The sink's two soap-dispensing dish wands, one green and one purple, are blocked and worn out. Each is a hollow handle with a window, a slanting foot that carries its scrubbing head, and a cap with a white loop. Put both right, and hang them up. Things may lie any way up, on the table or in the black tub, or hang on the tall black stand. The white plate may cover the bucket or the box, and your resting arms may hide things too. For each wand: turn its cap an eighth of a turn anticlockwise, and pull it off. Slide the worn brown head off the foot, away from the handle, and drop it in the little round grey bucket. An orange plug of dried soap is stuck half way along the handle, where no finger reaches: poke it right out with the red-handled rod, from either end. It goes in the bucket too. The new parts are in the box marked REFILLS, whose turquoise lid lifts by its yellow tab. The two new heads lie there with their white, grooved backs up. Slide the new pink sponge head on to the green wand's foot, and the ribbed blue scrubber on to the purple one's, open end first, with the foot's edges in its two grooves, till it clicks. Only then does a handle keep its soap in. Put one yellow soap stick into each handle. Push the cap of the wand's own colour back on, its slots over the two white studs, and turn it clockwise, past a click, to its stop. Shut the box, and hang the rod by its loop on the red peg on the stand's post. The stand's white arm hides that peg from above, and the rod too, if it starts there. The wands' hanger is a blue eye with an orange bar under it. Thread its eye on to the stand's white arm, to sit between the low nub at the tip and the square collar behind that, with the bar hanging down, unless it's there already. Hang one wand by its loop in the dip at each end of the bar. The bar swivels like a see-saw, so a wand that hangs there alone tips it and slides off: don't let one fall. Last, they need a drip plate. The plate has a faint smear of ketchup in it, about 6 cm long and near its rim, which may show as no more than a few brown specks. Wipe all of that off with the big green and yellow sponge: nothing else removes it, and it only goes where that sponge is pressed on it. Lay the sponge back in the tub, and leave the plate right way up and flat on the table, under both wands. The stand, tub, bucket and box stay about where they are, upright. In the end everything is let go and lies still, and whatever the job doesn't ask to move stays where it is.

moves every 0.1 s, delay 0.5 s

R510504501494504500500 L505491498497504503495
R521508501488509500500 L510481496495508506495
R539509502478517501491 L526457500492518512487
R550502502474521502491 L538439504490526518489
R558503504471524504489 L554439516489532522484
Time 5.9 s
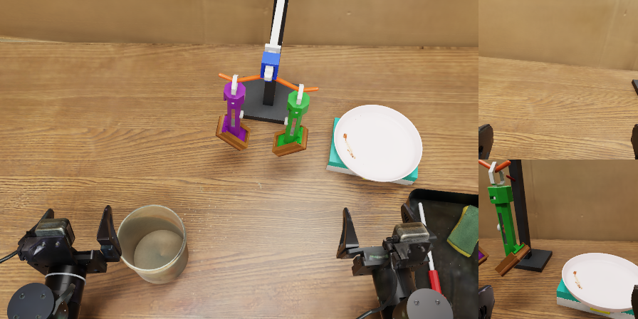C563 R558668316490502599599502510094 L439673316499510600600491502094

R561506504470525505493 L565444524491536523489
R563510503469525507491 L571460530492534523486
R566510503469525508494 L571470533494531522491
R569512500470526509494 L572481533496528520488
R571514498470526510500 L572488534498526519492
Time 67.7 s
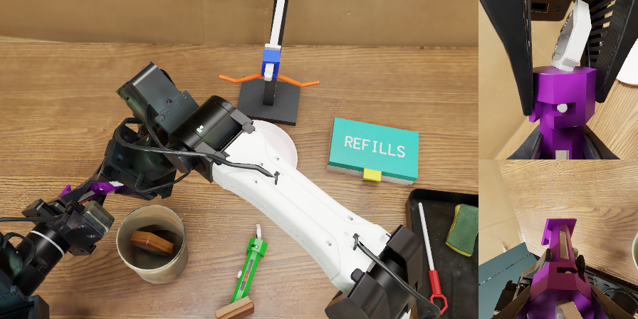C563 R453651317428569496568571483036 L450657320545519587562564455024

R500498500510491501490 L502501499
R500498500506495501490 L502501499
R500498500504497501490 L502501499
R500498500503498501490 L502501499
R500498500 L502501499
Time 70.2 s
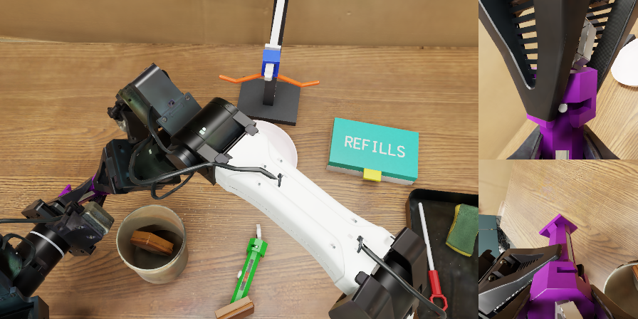C563 R454651317427569496563569535036 L451656320546518587561565455024

R519481504499503501490 L494503503500497501490
R518481504500503501490 L495502503500497501490
R515482504501503502490 L495501502
R513484504501503502490 L495501502
R512486503 L497501502
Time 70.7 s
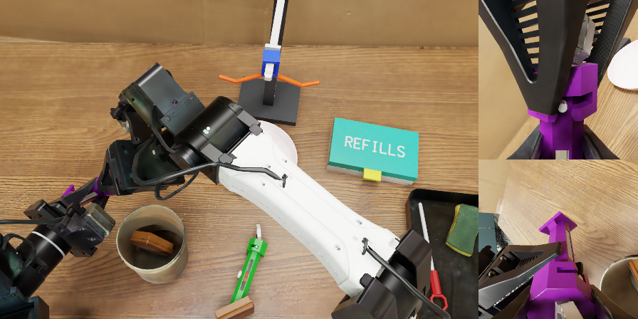C563 R455651316428570496564568536036 L452656319548517586560564453024

R511488502 L498501501
R510488501
R507489500
R504492499
R501496499 L502501499
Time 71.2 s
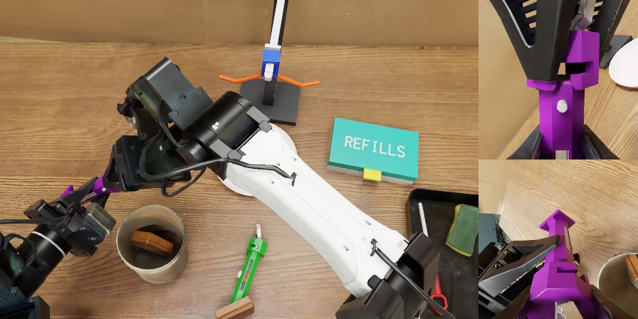C563 R458649317428569496564568535036 L451657320546518587561565454024

hold
hold
hold
hold
R509494500500500499490
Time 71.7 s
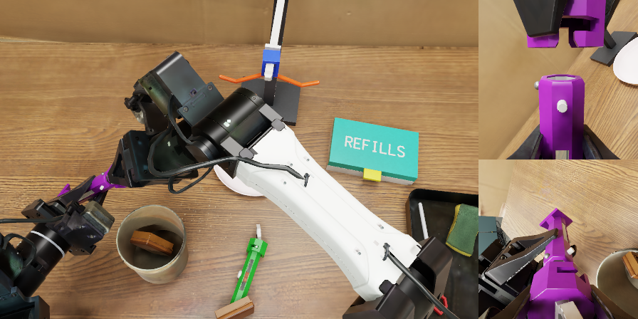C563 R460646317427569498564569534036 L450657320545518588561565456024

R518490500
R531507494500503493490
R540526486500504488490
R550549477499505482490
R554565478498506477490
R557570479499506476490
R558568479500506476490
R559565478502505476490
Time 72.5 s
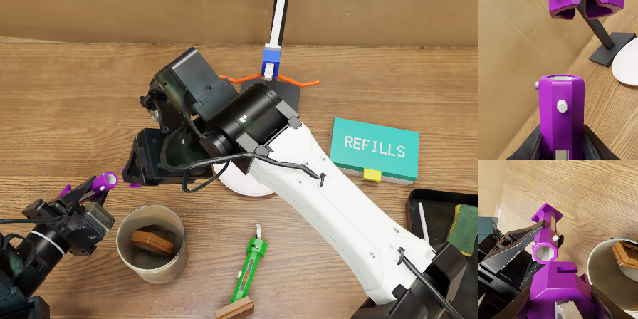C563 R467645316430572499568567530036 L450657320545518587561565455024

R559563478502504476490
R560563477502503476490
R561562476502502476490
R563561475502502475490
R564559475502501475490
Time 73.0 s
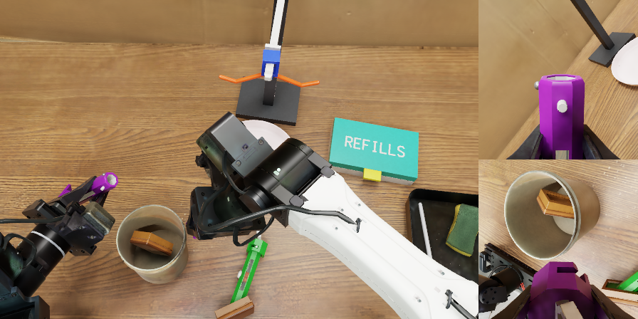C563 R490667303453588499586547521036 L451657320545518587561565455024

R559558477502501477490
R554556479502500479490
R536549487502499485490
R521544492501499489490
R511535496500499493490
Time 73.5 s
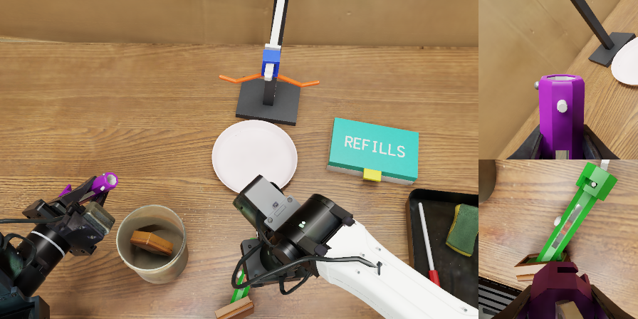C563 R514690291480598499597520516036 L451657320545518587561565455024

R511532493498499493490
R511528491498498493490
R510527491498498493490
R510522491497498494490
R510517491497499494490
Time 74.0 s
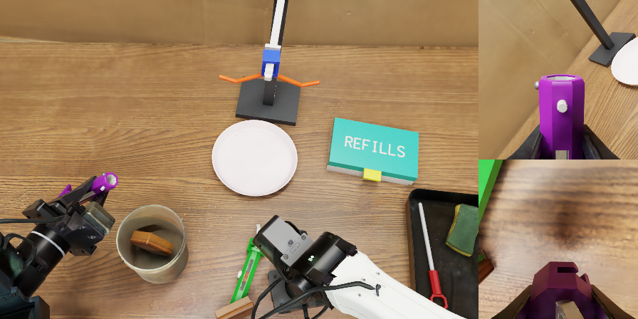C563 R528707286495600502599504515036 L451657320545518587561565455024

R509513491497499494490
R508512492498499495490
R509512492498499495520
R508512492498498495520
R507510493498498495518
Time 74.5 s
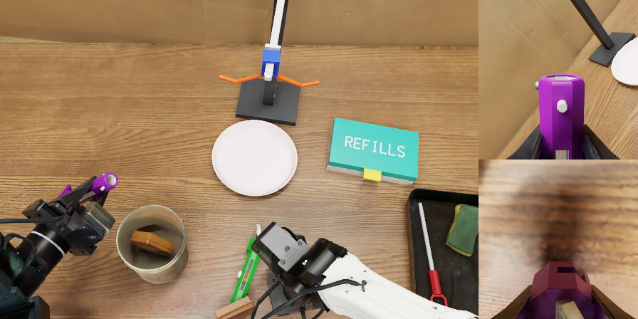C563 R528713286496600502599503515036 L451657320545518587561565455024

R504506496499499497500
R502503499
hold
hold
hold
hold
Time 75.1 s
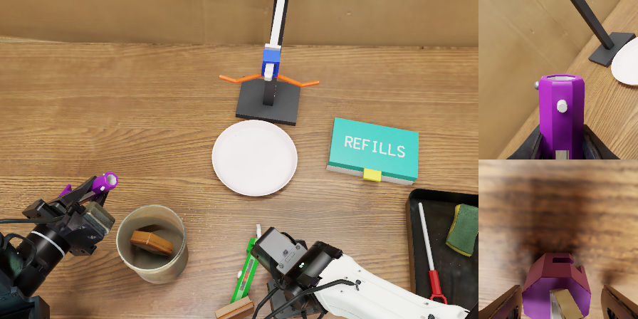C563 R530716284500600500599500516055 L451657320545518587561565455024

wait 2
R500490500
R500479499
R498463501
R490448508504500504500
R488440512505500506500
R492438512505501506500
R516446518505503508500
R538455525505505510500
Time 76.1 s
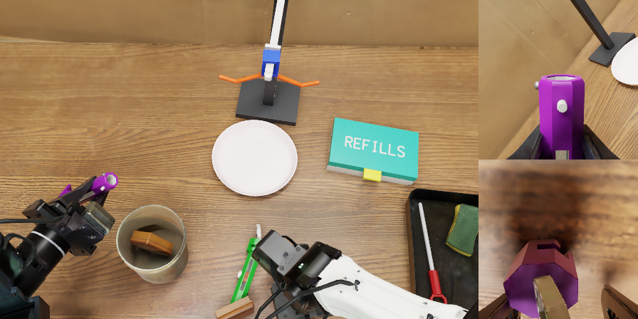C563 R533714282505600497599496516055 L451657320545518587561565455024

R558468526506504511500
R564476524507500511500
R567483518509496509500
R569488512510492507500
R569491507511491504495
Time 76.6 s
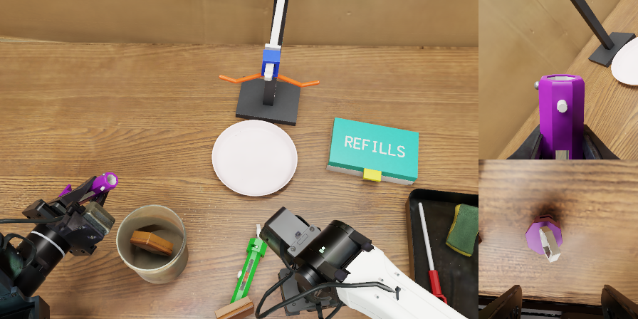C563 R536695285503600498599497511055 L451657320545518587561565455024

R570494503512490502495
R570498501514490498500
R571502498514491495500
R551516500512490495500
R531530501508490497500
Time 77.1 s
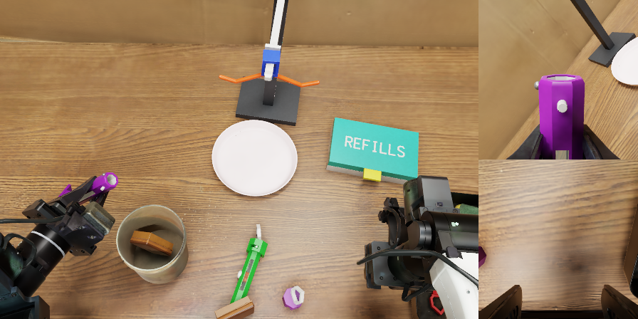C563 R568689291495600506599505491054 L451657320545518587561565455024

R508534503504491501500
R499530504502494503500
R497515504502497503500
R496506502502498503500
R497499502503499502500
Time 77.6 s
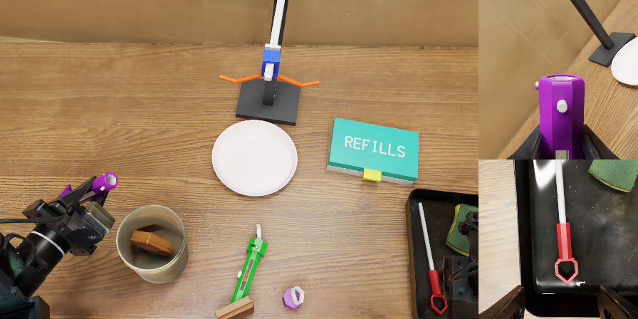C563 R598693290502598520600500490051 L451657320545518587561565455024

R498499503503499502500
R498498503503499502500
R498498503503499502500
R498498503503499501500
R499498502
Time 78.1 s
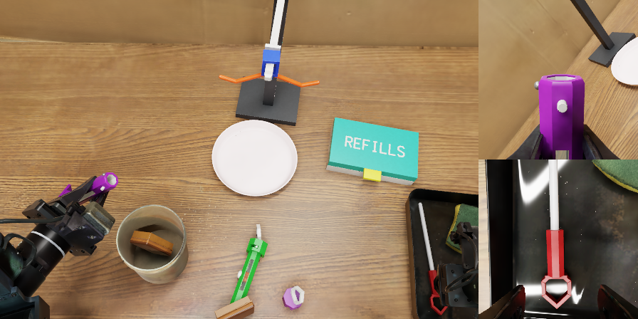C563 R599702290501598520600500495051 L451657320545518587561565455024

hold
hold
hold
hold
R500506501
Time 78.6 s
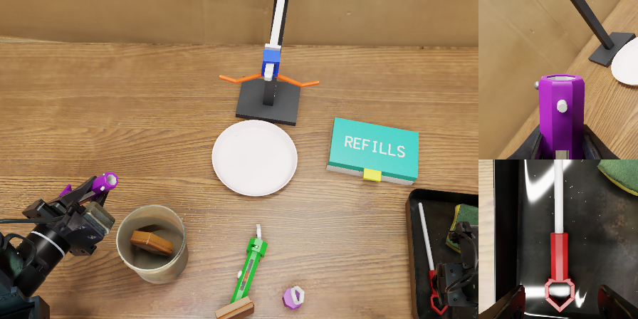C563 R598702291499598522600502496051 L451657320545518587561565455024

R499514503501499499500
R497519502
R496521502
R495520502
R495519502
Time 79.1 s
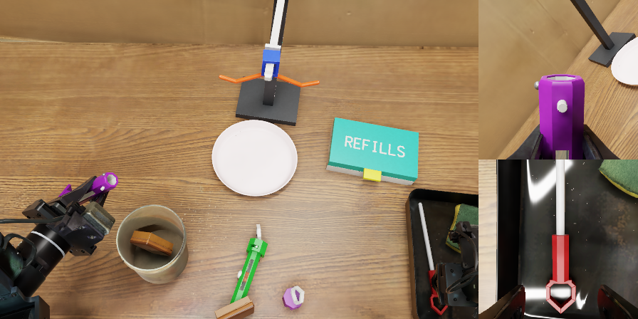C563 R598702292499597523600502497051 L451657320545518587561565455024

R495513501
R495512501
R495511502
R495512502
R495512502
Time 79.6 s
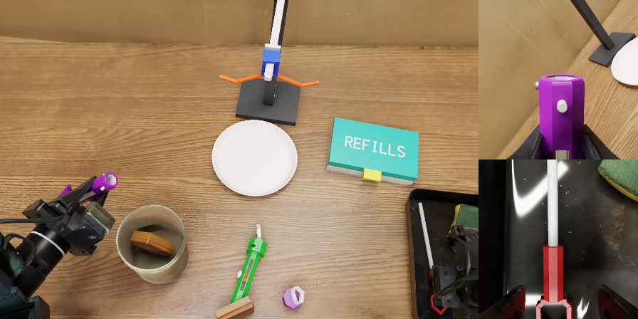C563 R600709293502597526600499497051 L451657320545518587561565455024

R495513502
R495512501
R495509500
R495506500
R496504500
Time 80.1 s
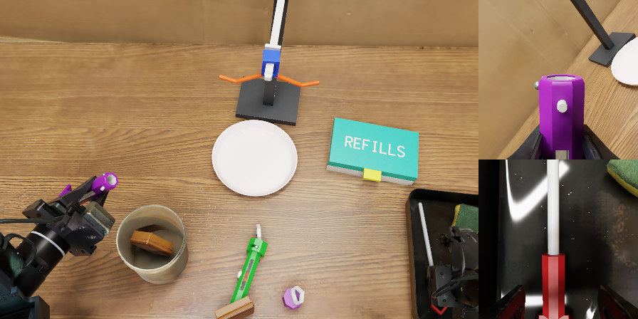C563 R599712294501597526600499497051 L451657320545518587561565455024

R496504500
R496504500
R496504500
R498503500499500501460
R499502499499500500460
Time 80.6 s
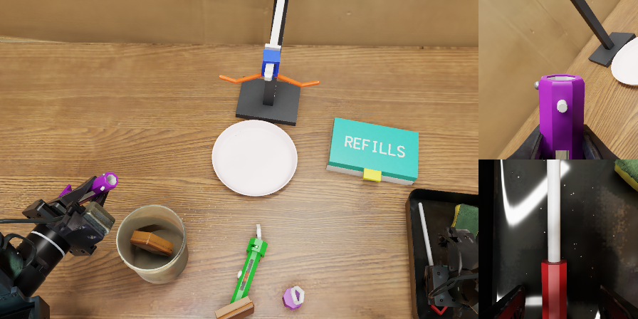C563 R599715294501597526600500497051 L451657320545518587561565455024

R500501499500500500470
R500501499500500500484
R499501499500500500485
R500501499500500500485
hold
hold
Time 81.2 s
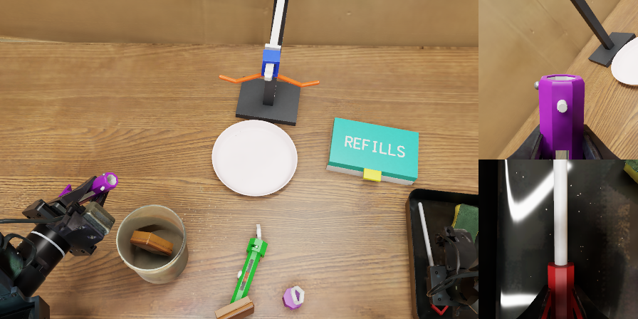C563 R598715294500597525600501497016 L451657320545518587561565455024

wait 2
R504493503502500498490 L504489500497502499490
R508486507503500496490 L509479500494505499490
R509468505503501496490 L523465500485514499490
R510451503502501497490 L537460500477522499490
R512434507503498495490 L548470498473529500490
R514427510504495493490 L552480496473532500490
R504428515504482487490 L553496493473533500490
R496431519504471481490 L553503492473534499490
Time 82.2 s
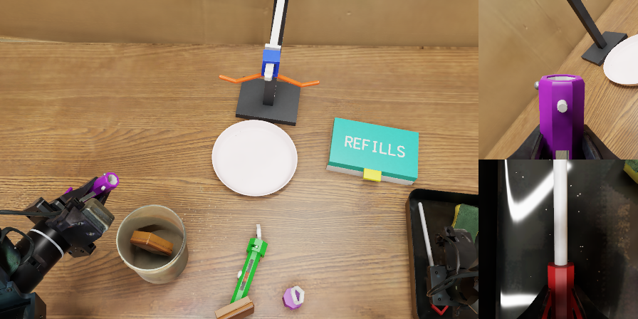C563 R598715294499597524600502497015 L452655319548526584562558447024

R485436524505461476490 L552513490473533498490
R480440525505458474490 L551519490473532497490
R474442525506457473490 L541518491480526496490
R471442524506457473490 L533515495487521495490
R467439524508458473490 L520505498495513495490
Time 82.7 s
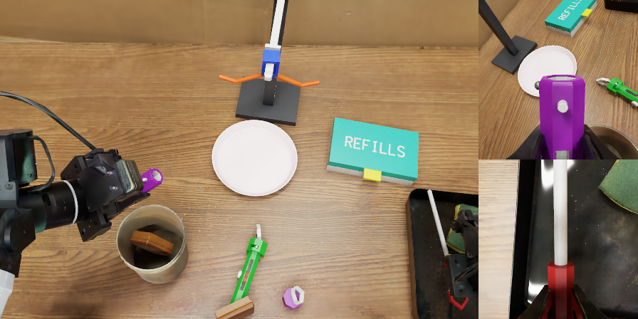C563 R597693294499598521600500506015 L471650315572558538535516408024

R464437523509459472490 L512497500500508495490
R461435521511460473490 L507492501503504495490
R459434519513461473490 L506492501502503495490
R458432517515462473490 L506494500502503495490
R456432515516462474490 L506494500502503496490
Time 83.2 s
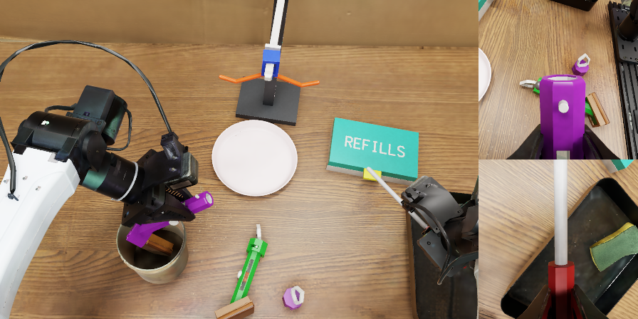C563 R583674305511595529575473560015 L487661310575565487502477403024

R456432511517463474490 L505495500501502497490
R457432508518463474490 L503497501
R460431504520464475490
R463430502522464476490
R467450498519472480490
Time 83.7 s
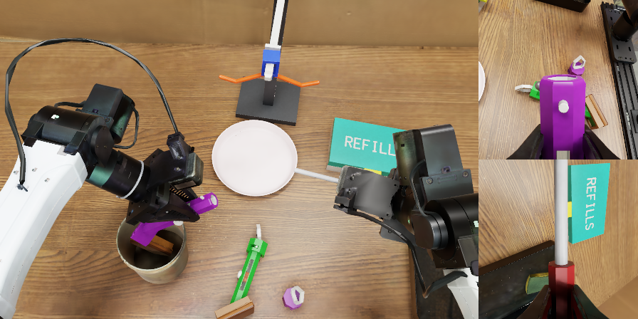C563 R562652314515585550517448584015 L488661310576563484498478403024

R469469497515480485490
R477489497510491490490
R484497499507498494490
R495499501505502497490
R502497502504504499490
